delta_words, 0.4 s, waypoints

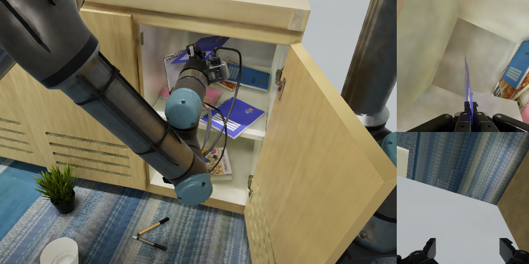R 764 136 783, -3 88 47, -100 1 -9, 88. L 33 346 785, 14 4 99, 38 92 -9, 3. Camera 1006, 4 63 78, 100 -6 0

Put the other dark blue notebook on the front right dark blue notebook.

L right 125 up 20 near 107 tipnear 12 cw 4 tipright 13 close 3
